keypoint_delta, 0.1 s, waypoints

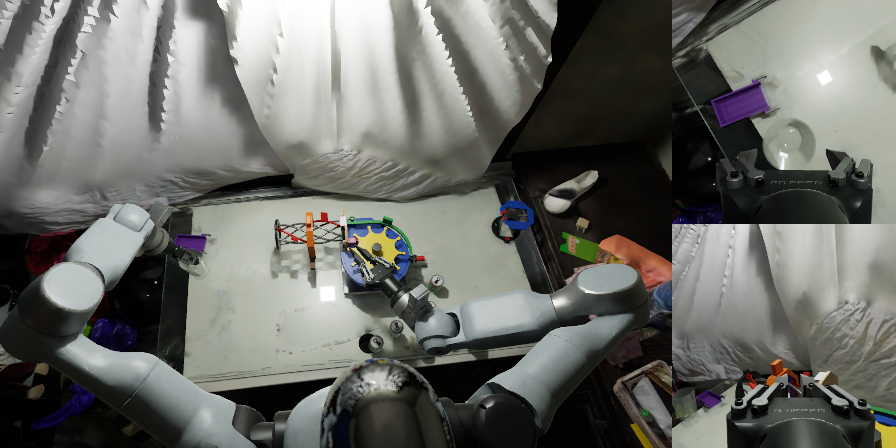R 45 959 427, -60 15 78, 80 16 58, 15. L -448 1090 459, 9 98 16, 90 -1 -44, 83. Camera 1230, 0 89 46, 100 0 0

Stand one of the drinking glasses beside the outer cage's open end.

R501499501502503501495501496 L498503500502500497494499503
